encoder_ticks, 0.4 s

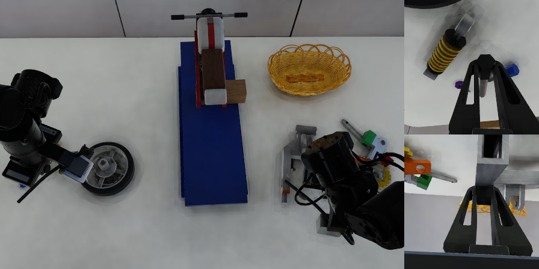R joints 34 96 -38 0 -27 -148, 301 -218 51, 65 -12 -75, 12 99 -5, 16. L joints -8 108 -70 50 10 100, 287 321 37, 6 18 -98, -95 31 0, 18. Camera 37 12 684, 45 1 -89, 2 -100 0
2438,3144,1611,2048,1744,369,16,1953,3280,1253,2617,2165,3185,18

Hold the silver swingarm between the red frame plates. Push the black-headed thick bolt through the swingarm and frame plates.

2527,3114,1255,2450,1702,464,0,1910,3262,1126,2704,2152,2854,12
